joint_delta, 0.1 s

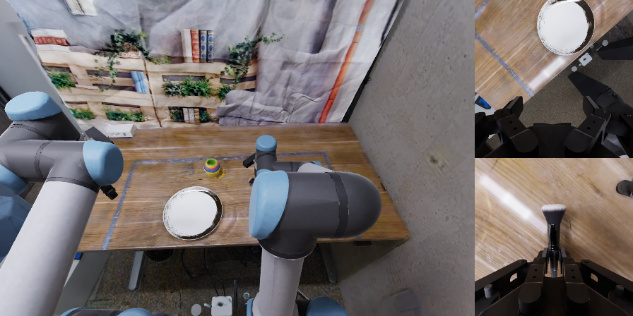R joints -184 -71 115 -134 -90 -43, 528 -151 59, 0 0 -100, 63 -78 0, 15. L joints -185 -114 103 -81 -92 37, 333 346 394, 3 -3 -100, -67 -74 0, 85. Camera -59 -22 940, 66 -2 -75, -5 -100 -1

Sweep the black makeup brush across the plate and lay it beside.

R646509491502500646485
